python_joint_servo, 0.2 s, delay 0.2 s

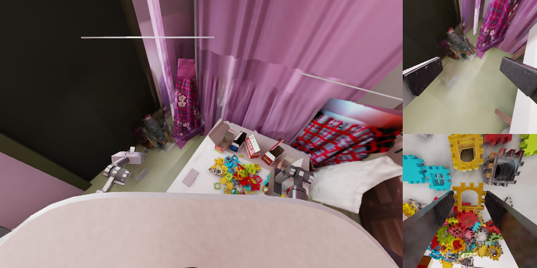R joints 106 -87 -64 -70 -5 86 85, 359 -461 72, 0 -1 -100, -94 34 0, 50. L joints -80 -89 104 -102 16 45 -19, 554 424 211, 75 0 -66, 0 -100 0, 94. Torso joints 228. Base. Camera 59 -3 1037, 63 0 -78, 2 -100 2
right.servo_j([1.852, -1.521, -1.123, -1.227, -0.083, 1.501, 1.482])
right.gripper.move(0.050)
left.servo_j([-1.393, -1.551, 1.807, -1.780, 0.274, 0.778, -0.338])
left.gripper.move(0.094)
torso.move(0.228)
base.move(0.000, 0.000, 0.000)

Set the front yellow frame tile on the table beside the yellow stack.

right.servo_j([1.849, -1.518, -1.121, -1.180, -0.080, 1.452, 1.483])
right.gripper.move(0.045)
base.move(0.000, 0.000, 0.001)
